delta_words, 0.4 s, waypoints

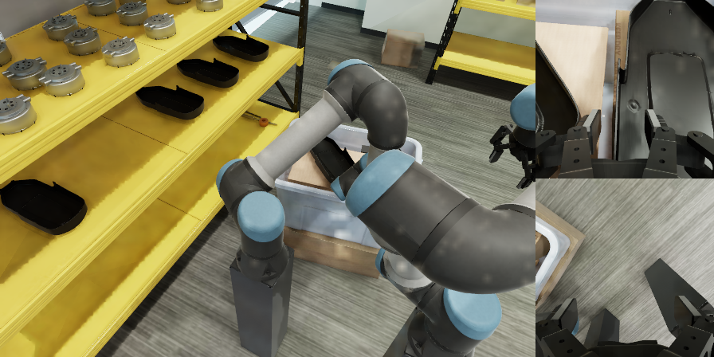R 581 649 631, -1 100 0, 32 0 -95, 85. L 415 1079 1051, 25 76 60, 95 -8 -30, 38. Camera 952, 0 73 69, 100 0 0

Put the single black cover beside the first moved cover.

R right 0 L down 8 away 3 tipaway 0 open 1
